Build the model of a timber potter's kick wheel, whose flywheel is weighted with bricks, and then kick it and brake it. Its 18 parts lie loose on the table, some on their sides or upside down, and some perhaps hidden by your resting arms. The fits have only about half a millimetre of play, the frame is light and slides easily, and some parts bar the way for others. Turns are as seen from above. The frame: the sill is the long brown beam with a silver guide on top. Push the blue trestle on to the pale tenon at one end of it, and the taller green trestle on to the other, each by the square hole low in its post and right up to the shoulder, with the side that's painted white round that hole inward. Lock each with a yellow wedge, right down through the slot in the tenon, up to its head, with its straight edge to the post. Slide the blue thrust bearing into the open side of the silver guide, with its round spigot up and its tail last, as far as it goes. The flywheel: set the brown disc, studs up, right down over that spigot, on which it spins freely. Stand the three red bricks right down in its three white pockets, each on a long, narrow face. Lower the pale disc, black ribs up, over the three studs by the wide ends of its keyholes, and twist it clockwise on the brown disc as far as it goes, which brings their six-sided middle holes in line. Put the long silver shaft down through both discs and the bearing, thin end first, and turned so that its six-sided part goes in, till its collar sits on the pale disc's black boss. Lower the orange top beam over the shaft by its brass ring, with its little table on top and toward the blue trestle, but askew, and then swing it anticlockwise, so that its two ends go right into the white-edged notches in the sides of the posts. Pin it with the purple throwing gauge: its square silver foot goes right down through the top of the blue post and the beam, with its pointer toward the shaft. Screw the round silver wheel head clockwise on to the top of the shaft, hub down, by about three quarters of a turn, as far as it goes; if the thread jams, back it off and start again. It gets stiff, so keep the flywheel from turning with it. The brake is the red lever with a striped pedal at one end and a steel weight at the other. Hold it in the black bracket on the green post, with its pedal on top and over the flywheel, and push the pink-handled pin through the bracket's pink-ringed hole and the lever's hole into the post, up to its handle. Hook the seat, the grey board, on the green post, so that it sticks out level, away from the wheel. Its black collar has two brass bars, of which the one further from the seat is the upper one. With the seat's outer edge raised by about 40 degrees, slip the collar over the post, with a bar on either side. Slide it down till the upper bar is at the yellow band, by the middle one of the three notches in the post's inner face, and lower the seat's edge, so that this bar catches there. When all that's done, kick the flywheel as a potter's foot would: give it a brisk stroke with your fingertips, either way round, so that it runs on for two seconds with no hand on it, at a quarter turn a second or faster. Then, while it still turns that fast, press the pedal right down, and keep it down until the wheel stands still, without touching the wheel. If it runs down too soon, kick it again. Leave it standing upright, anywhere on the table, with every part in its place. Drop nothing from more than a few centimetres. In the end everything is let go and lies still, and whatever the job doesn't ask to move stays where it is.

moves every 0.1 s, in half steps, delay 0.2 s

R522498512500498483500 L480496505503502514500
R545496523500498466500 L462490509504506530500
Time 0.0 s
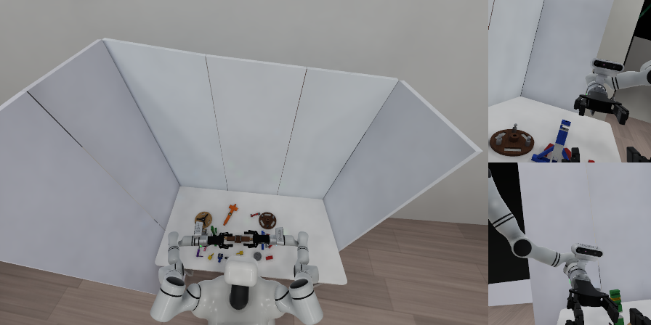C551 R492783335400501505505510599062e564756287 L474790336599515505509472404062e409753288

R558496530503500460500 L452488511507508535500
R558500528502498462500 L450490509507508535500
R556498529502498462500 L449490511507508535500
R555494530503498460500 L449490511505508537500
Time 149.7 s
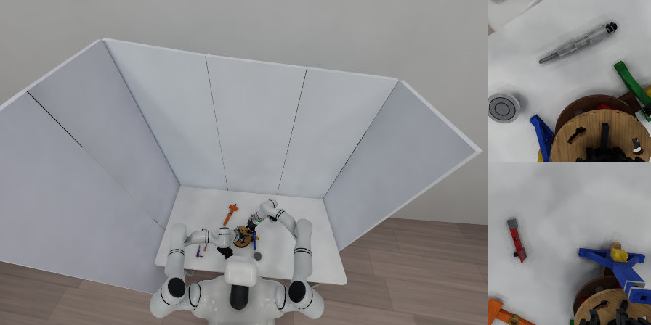C551 R498808356466594495513500401027e559718321 L486814349520593529418500557027e417726319

L500510500
L501506499
L501504499
hold
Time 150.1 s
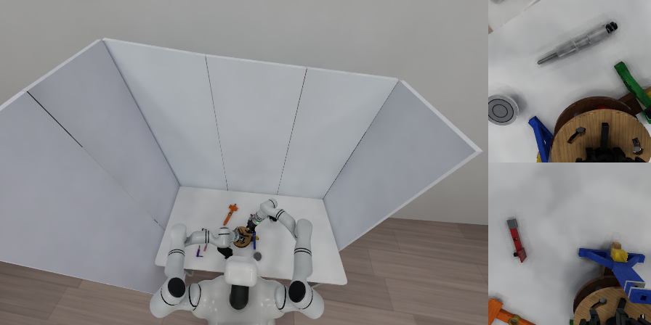C551 R498808356466594495513500401027e559718321 L486815349520593529418500557027e417726319

hold
R494516497500506500500 L500508500
R490530496499512501500 L500512500
R490532490497510500500 L500510500
R494526491499508499500 L500508500
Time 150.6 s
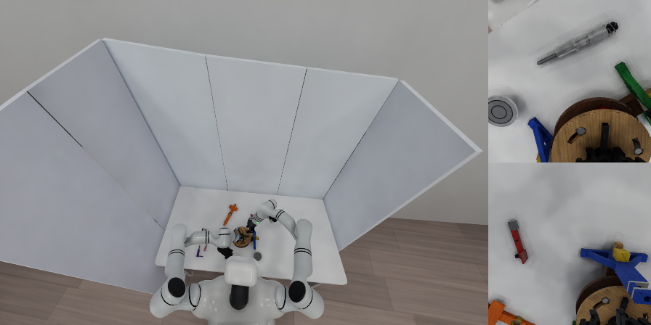C551 R497810357466594497509500400027e559719320 L486816349520593529418500557027e417727319

R497516494 L500506500
R497514494499502501493
R494514497499502501493
R493514496500502500495
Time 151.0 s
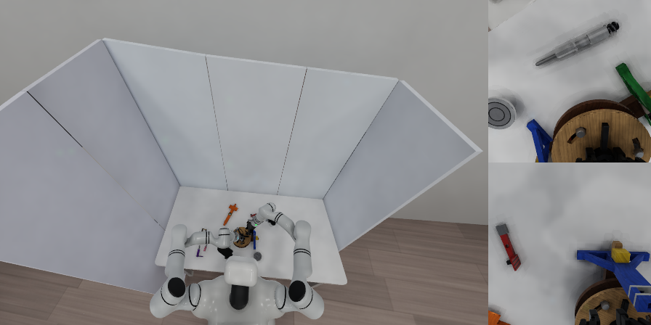C551 R496814356466594498505500400026e558722320 L486817349520593529418500557027e417727318

R494514494
R496516496499502501500
R496514496
R497508494
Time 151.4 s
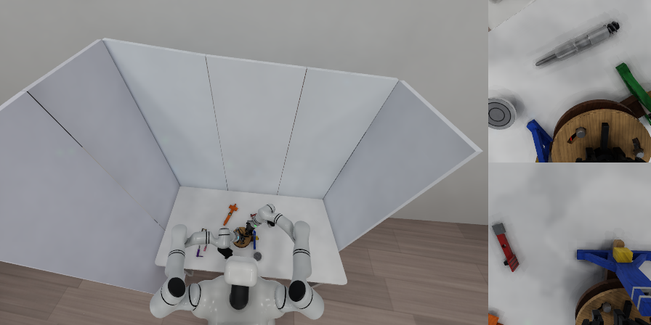C551 R495817356466594499503500400021e558723319 L486817349520593529418500557027e417728318

R499502496
hold
hold
hold
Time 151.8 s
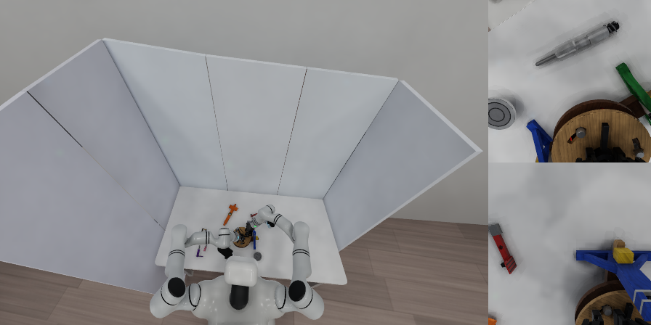C551 R495818355465594498503499400021e557724319 L486817349520593529418500557027e417728318

R499504499500500500494
R497506500500500500494
R499504499500500500494
hold
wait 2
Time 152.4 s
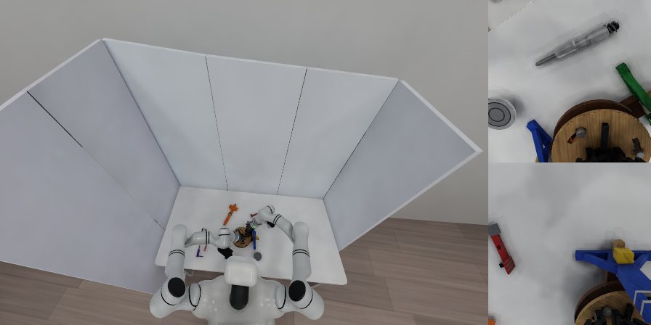C551 R494818355465594498503499400013e557724319 L486817349520593529418500557027e417728318

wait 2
L500500500500506500490
L500500500500510500490
L497500500500510500490
L496500501500512500490
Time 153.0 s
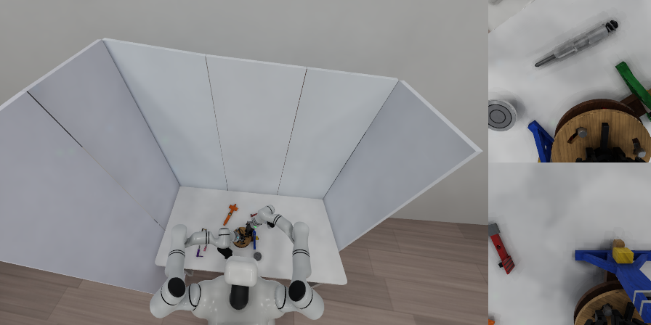C551 R494818355465594498503499400013e557724319 L487817349522593529421500561027e416727318

L496500501499512501490
L496500501499510501490
L496500501500512500490
L496500501500512500490
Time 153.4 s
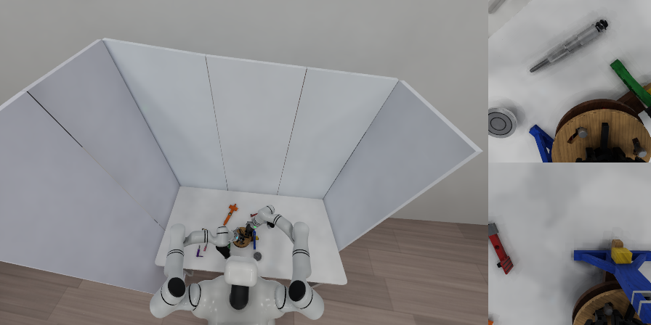C551 R494818354465594498503499400013e557724319 L486817349524593526426500568027e415726319

L496500501500516500490
L496500501500520500490
L496500501499520501490
L496500501499520501490
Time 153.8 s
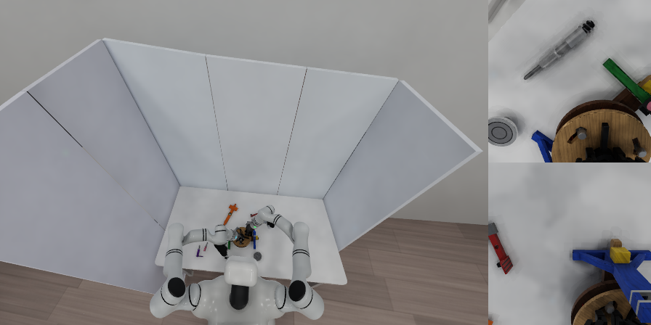C551 R494818354465594498503499400013e557724319 L486817349527593524434500575027e413724319

L496500501500520500490
R500500494 L496500501500520500490
R499500496 L497500503499516501490
R497500497 L497500503499512501490
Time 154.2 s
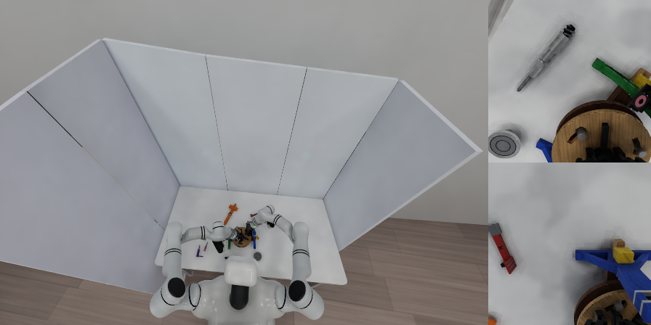C551 R494818355465594499503500400013e557724319 L486817349531593519449500586027e412722320

L496500501500512500490
L496500501500512500490
L499500501500506500490
hold
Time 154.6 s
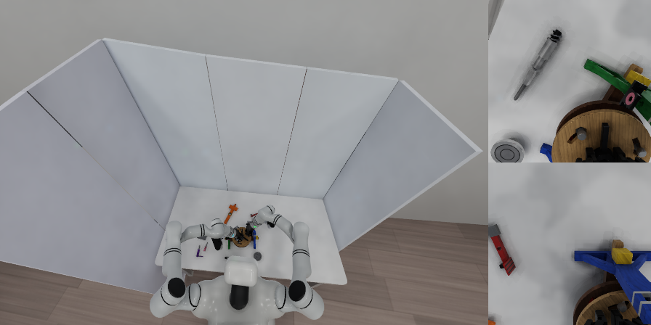C551 R495818355465594498502499400013e557724319 L486817349532593515459500591027e412720320

hold
hold
L499500504
L500500508
R504490493500498492507 L498500507
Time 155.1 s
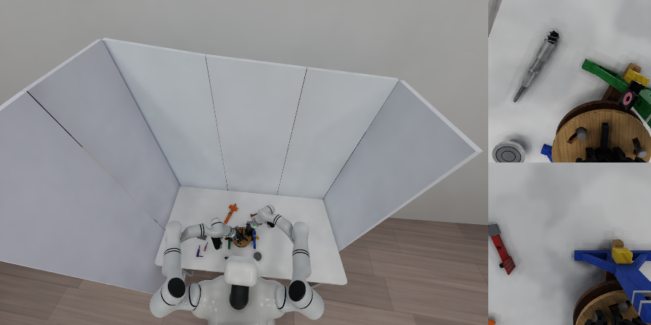C551 R494818355465594498503499400013e557724319 L486817349533593515459500591027e412720320

R509480489500498486507 L499500504
R507482496502496490505 L499500504
R514494495503496486500 L499500504
R517500489502496482500 L497500503
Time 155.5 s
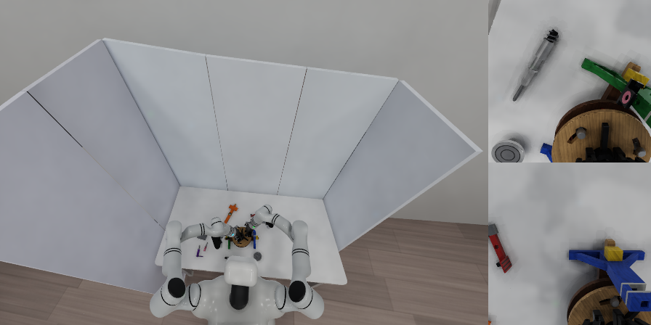C551 R495816353471596498504499400019e555721320 L486817350533593514459500591027e412720320

R511498489503496483500 L497500503
R507500493502498487500 L499500504
R502506493502496493500 L499500504
R503510497500498494500 L499500504
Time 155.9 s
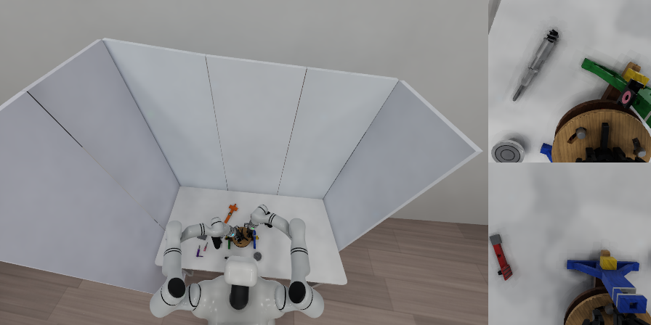C551 R497816351482598498506499400019e553719322 L486817350533593514459500591027e412720320

R501514496 L497500503
R500510497500500497500 L497500503
R500506497500500497495 L499500504
R500504500501500499495 L499500504
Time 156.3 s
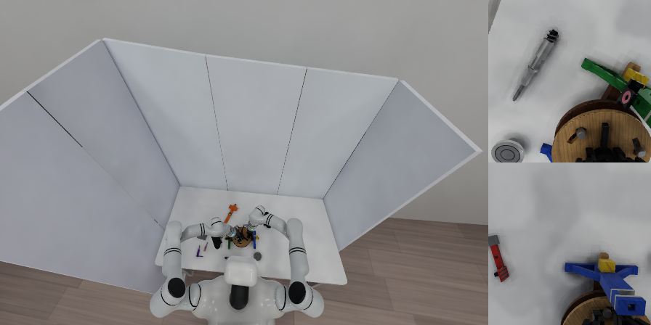C551 R498818350485599498507499400019e551719322 L486817350533593514459500591027e412720320

R500504500500500500495 L497500503
L497500503
L499500504
L499500504
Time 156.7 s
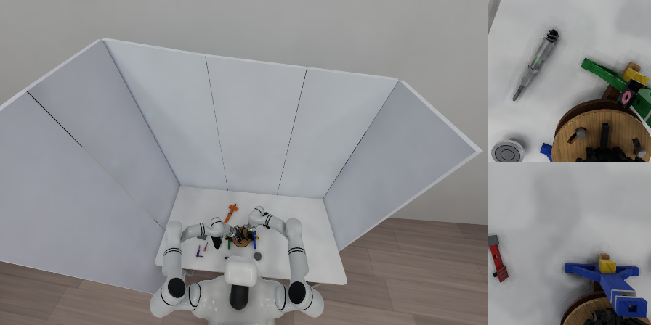C551 R498819351486599499507500400014e550720322 L486817350533593514459500591027e412720320

L497500503
L497500503
L499500504
L499500504
L497500503
L497500503
L499500504
L499500504
L497500503
L497500503
L499500504
L499500504
L497500503
L497500503
L497500506
L497500506503502500490
L497500506503506500490
L496500504501508501490
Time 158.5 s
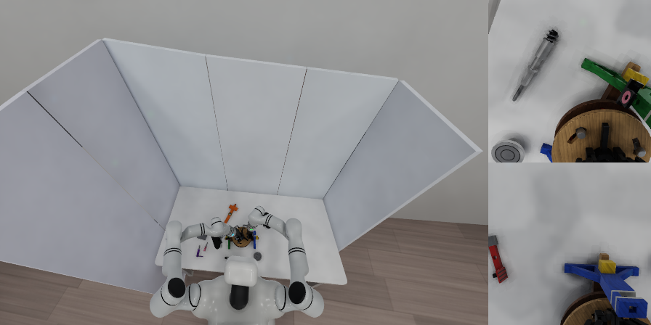C551 R498819350486599499507499400014e550720322 L486817350533593515459500591027e412720320

L496500504500508500490
L496500504500512500490
R501498504 L497500503500512500490
R501498504 L497500503500512500490
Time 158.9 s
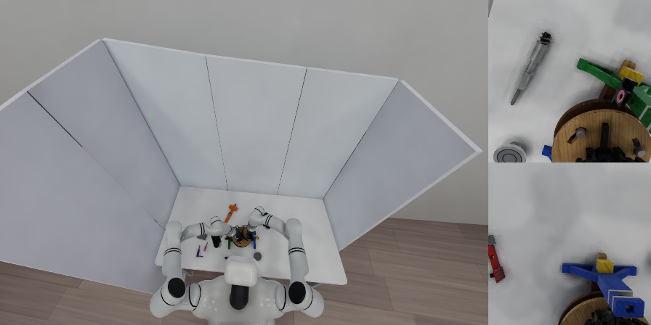C551 R498819350486599498507499400014e550720322 L486817350534593512467500594027e412720320

R500500506 L497500503501514501490
R501500507 L497500503501516501490
R501500504 L497500500499512501490
hold
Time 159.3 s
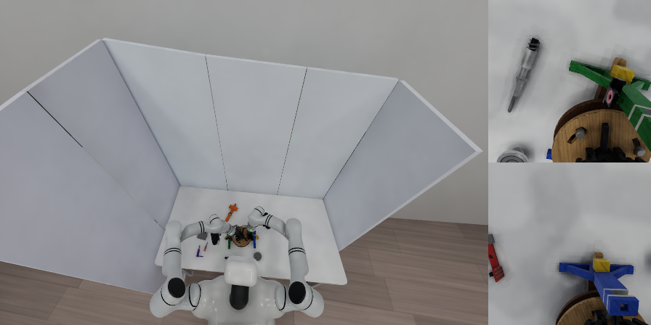C551 R497819350485599498507499400014e550720322 L486817351536593510477498597027e412720320

hold
hold
hold
hold
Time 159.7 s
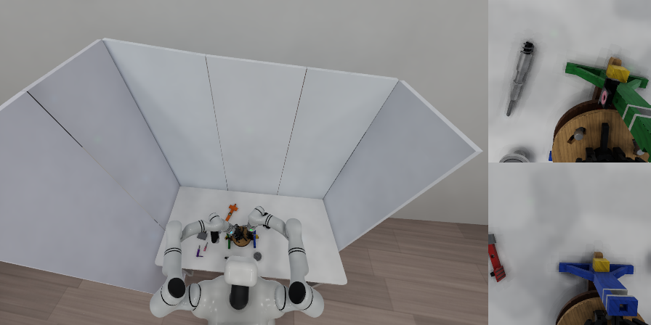C551 R497819350486599499507500400014e550720322 L486817351535593508479499598027e412720321

hold
hold
L500500500500506500490
L500500503500514500490
L501500504500520500490
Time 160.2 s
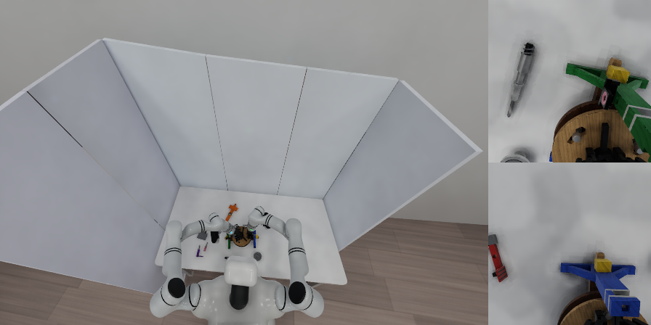C551 R497819350485599498507499400014e550720322 L486817351535593508480499598027e413720321

L501500504500522500490
L500500503499522499490
L500500503499522499490
L501500501500518500490
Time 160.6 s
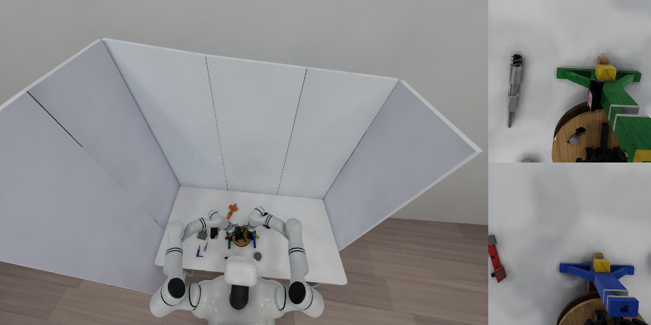C551 R497819350485599498507499400014e550720322 L486817351536593501498499600027e415721321

L501500501500516500490
L501500501500516500490
L501500501500514500490
L501500501500508500490
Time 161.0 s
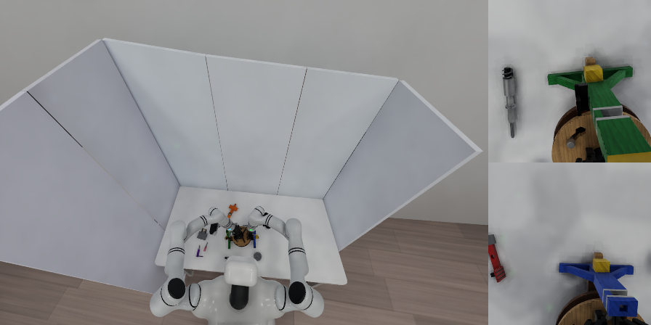C551 R497819350485599498507499400014e550720322 L486817352536593496512499599027e418722321

hold
hold
hold
L501500501500508500490
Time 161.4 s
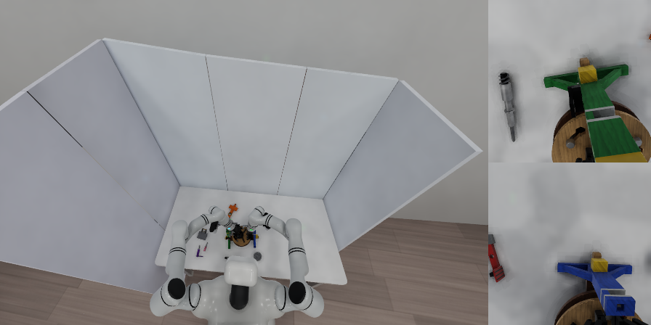C551 R497819350485599498507499400014e550720322 L486817352536593495515499599027e420722322

L501500501500516500490
L501500499500510500490
L501502496
L500500494
L500500494
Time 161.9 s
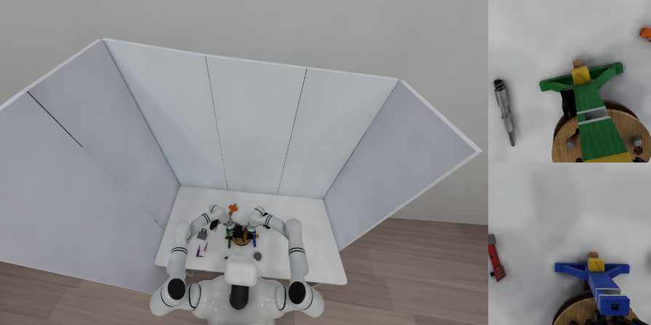C551 R497819350485599498507499400014e550720322 L486817353536593494522498598027e422722322

L500500494
L500500494
L500500497
hold
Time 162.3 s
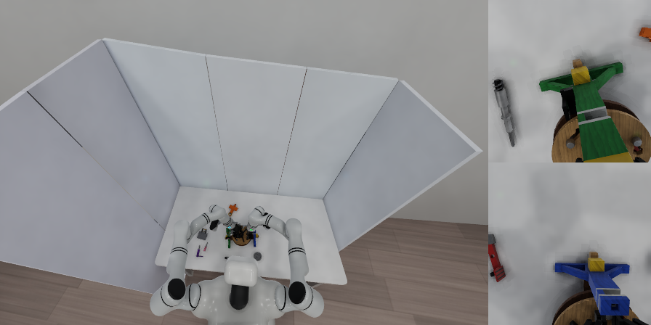C551 R497819350485599498507499400014e550720322 L486817353536593494522498598027e422722322

L501500496
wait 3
L500500500
hold
R501500501500500500505 L500500500499500501514
R501500501500500500505 L500500500499500501510
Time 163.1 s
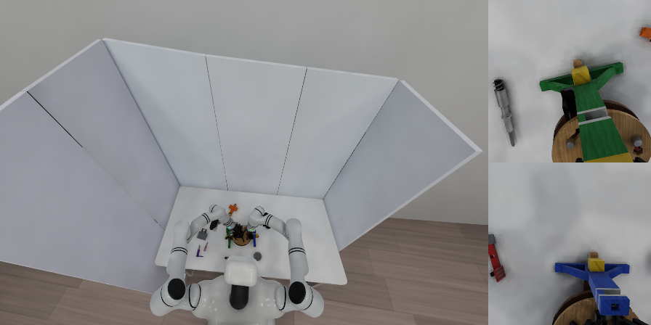C551 R497819350485599498507499400014e550720322 L486817353536593493522499598027e422722322

L500502500500500500507
R497500491 L503502506
R497500491 L501502507
R497500494 L501502507
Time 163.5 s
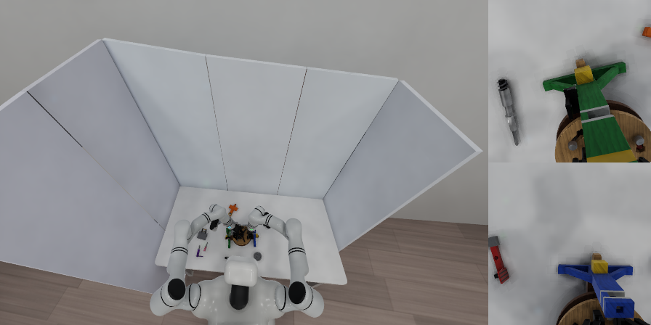C551 R498819351486599499507500400018e550720322 L486817352535593492523500597036e423722322

R504466496 L490470510
R509430497 L476436512
R502434482503490503500 L472424505506502494493
R494458456504482504500 L473430495507506490493
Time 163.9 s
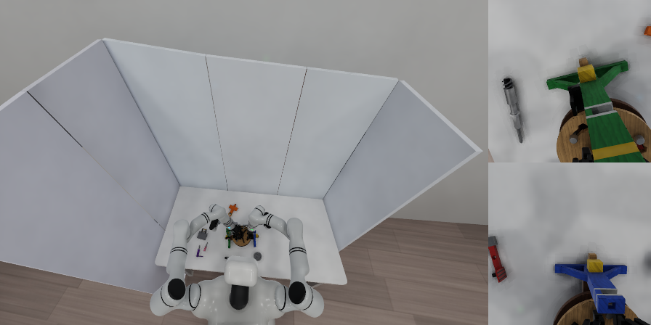C551 R498815350486599498507499400018e552718322 L485814351535593491523501597036e420720322

R494476450501482504500 L477446494506506489500
R496484450501484501500 L475450488507506487500
R492486440503486503500 L469450474509508486500
R491488445501488504500 L469458480507508487500
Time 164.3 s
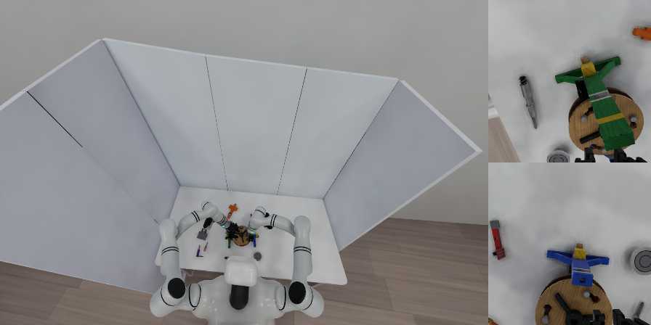C551 R497806341483599498518501402018e558713322 L481801347541591491529497596030e408715321

R491492448500486503500 L464472477509508486500
R488494439501484504500 L458478466510510482500
R488496442501486504500 L458486471509506486500
R489502449503486503500 L459498473509504486500
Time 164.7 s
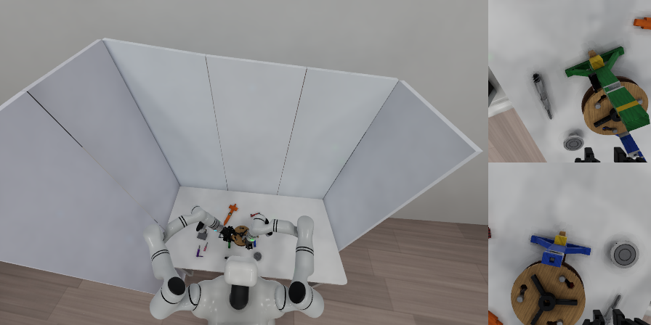C551 R494804327481598497530503405018e561712322 L474793336552585490538488592030e392714312

R485506445504480504500e501524496 L457508464510508482500
R485508447501480504500e502526493 L457514467509506486500
R492506472500492503500 L461524474509504486500
R497502491 L462534473512506483500
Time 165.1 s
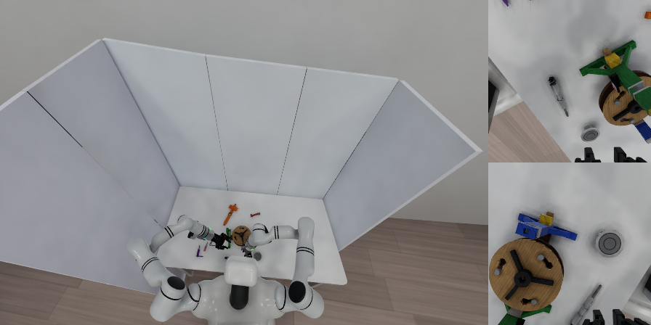C551 R492804317478598497541506409018e562714321 L466794328560579490543478588030e381718299

R499500496 L464536474507504487500
R499500496 L482516493528528489500
R499500496 L494502508554556492500e506526483
L497502511561562494500
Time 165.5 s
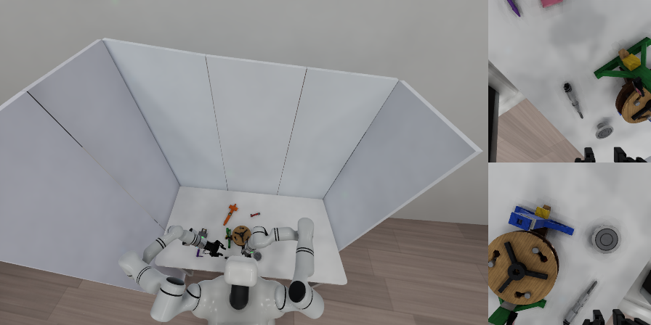C551 R491804316478598497541506409018e562715321 L461799321567574491553462576030e377724288

L497504508561564494500
L497502508560564492500
L498500510562564492500
L496502510561562494500
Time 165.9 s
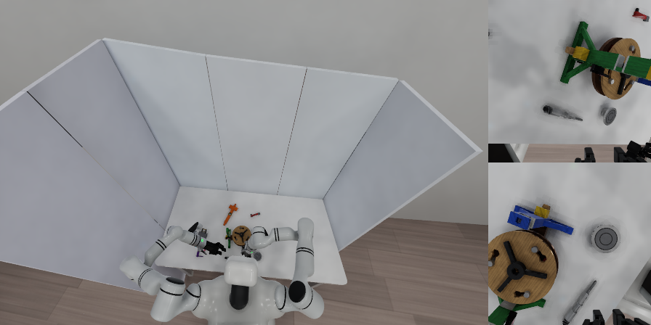C551 R491804316478598497542506409018e562715321 L461799322567574490574435517030e378727286

L497502508561562494500
L496500510561562494500e507520490
L497500508561564494500e509520489
L498502507560564492500
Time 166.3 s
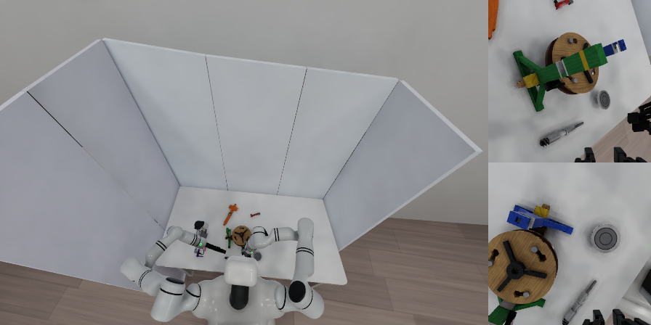C551 R491804316478598497542506409018e562715321 L461799322567574491562438451030e379730285

L498502507560564492500
L496502510561562494500
L494502511562562492500
L486526500540538489500
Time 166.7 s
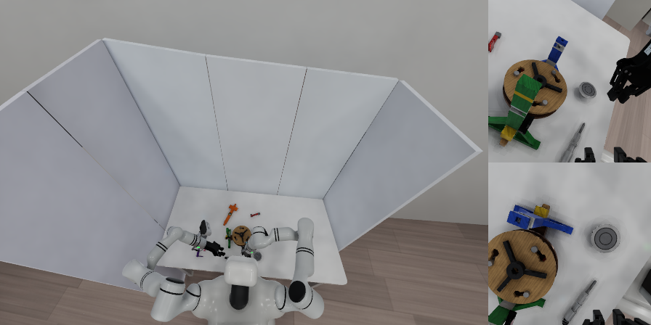C551 R491804316478597497542506409018e562715321 L461799322567574491521469407030e380733282

L476554490517512486500
L472562483507504485500
L483564491507504485500
L491566503510504485500
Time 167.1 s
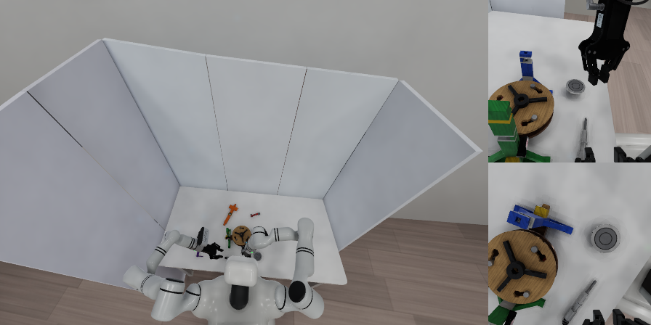C551 R491804316478597497542506409018e562715321 L457807319572568491498489401030e382738278

L494560506509504486500
L496540507503500492500
L504530513503500494500
L508530514504500496500
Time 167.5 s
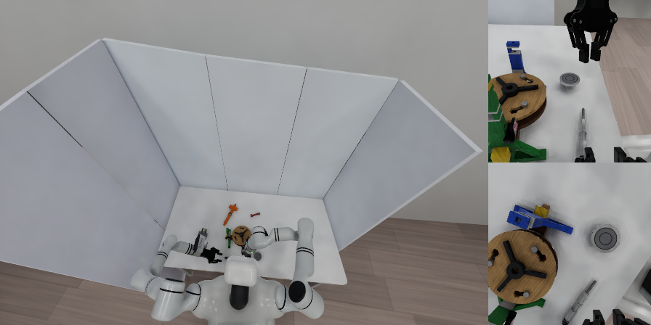C551 R491804316478597497542506409018e562715321 L456819318578561491493495400030e388744277

L510530513503500497500
L507524513
L504518513504500499500
L501516513
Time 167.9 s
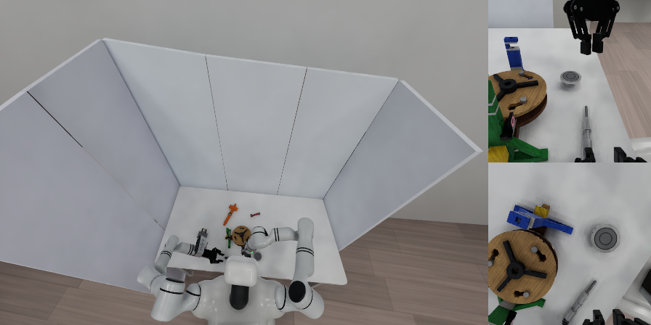C551 R491804316478597497542506409018e562715321 L458824319580559491491497400030e392746280

L500516511
L500516511501500499500
L500516511
L501512510e515508507
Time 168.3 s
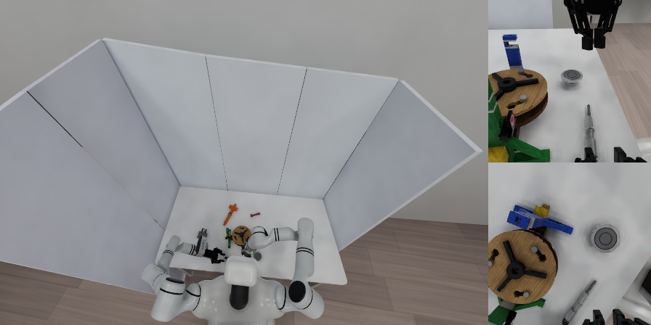C551 R491804316478597497542506409018e562715321 L459827319581558491490499401030e395748283

L498508507
L496508504
L494506506
L493504507
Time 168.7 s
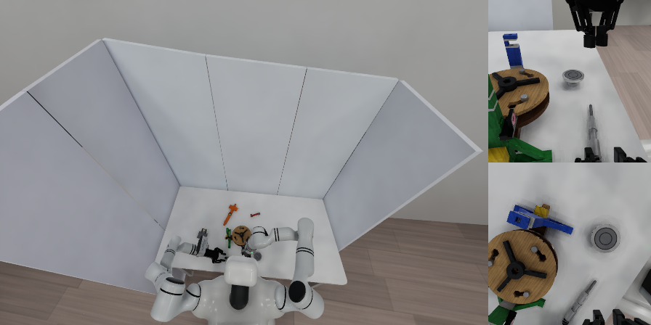C551 R491804316478597497542506409018e562715321 L460828320582557491490499401030e397749285

L493504507
L493504507
L494504506
L497502503
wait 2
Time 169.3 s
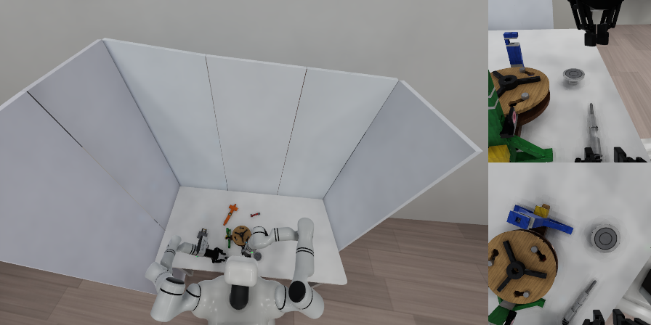C551 R491804316478597497542506409018e562715321 L460828320581557491490499401030e397749285

hold
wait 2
L513510499
L523518497
L527520496
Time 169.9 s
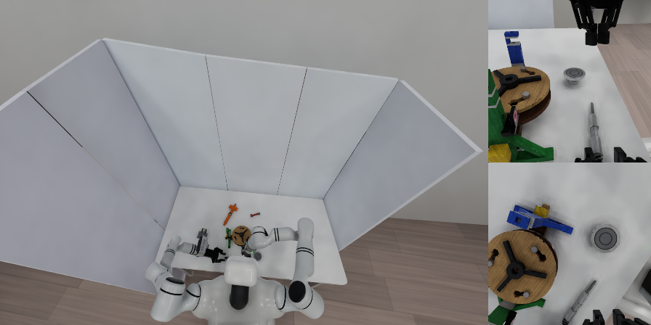C551 R491804316478597497542506409018e562715321 L460828321581558492490499400030e397749285

L525514498
L521512499
L517510497
L514508497
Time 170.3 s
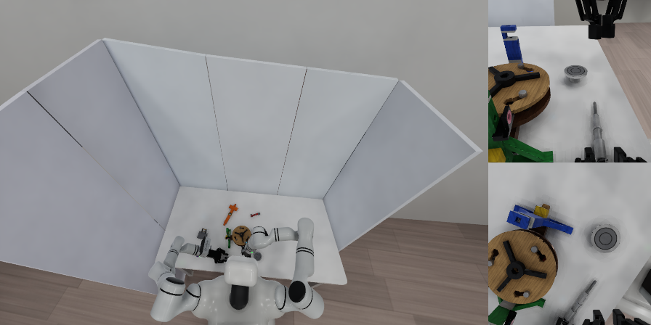C551 R491804316478597497542506409018e562715321 L464832320581558492491499400030e400750286

L514506497
L516508499
L511506497
L509502497501500499489
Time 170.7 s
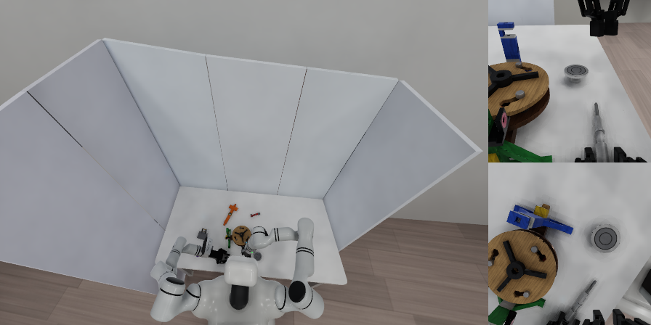C551 R491804316478597497542506409018e562715321 L467834320581558492491499400030e402751286

L507502499501500499489
L506502497501500499475
L504500499500500500480
L504500499500502500487
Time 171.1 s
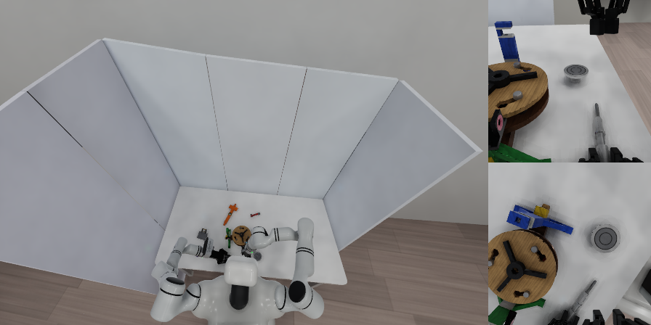C551 R491804316478597497542506409018e562715321 L467834320581558492491500400017e403751286

L503500500500502500487
L503498500500500500487
hold
hold
